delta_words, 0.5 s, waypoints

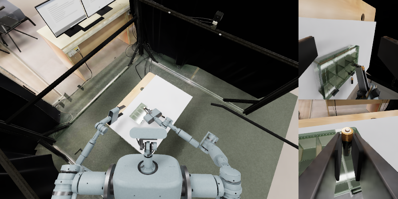R -47 1266 535, -54 46 71, 80 0 61, 13. L -261 1220 506, 46 59 66, 34 -81 47, 87. Camera 1350, -1 89 45, 100 1 0

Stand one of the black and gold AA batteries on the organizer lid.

R down 2 near 1 open 19 L right 0 open 1
